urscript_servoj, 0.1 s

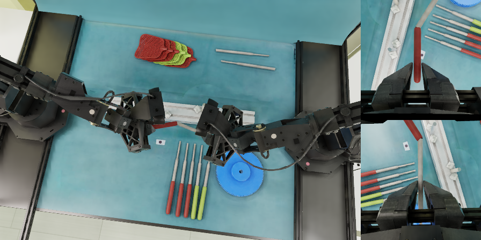R joints 19 -9 32 -29 44 50, -53 -88 167, 19 52 -83, 96 -26 6, 8. L joints -14 -5 26 21 45 -43, -48 63 165, 14 -47 -87, -96 -29 0, 12. Camera -239 -27 897, 29 2 -96, 11 -99 1
servoj([0.3387, -0.1603, 0.5580, -0.5047, 0.7720, 0.8661]) # right
rq_move(221) # right
servoj([-0.2422, -0.0900, 0.4558, 0.3578, 0.7798, -0.7427]) # left
rq_move(206) # left

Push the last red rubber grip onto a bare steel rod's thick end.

servoj([0.3269, -0.1716, 0.5747, -0.4920, 0.7345, 0.8028]) # right
rq_move(255) # right
servoj([-0.2240, -0.1029, 0.4714, 0.3354, 0.7520, -0.6815]) # left
rq_move(255) # left
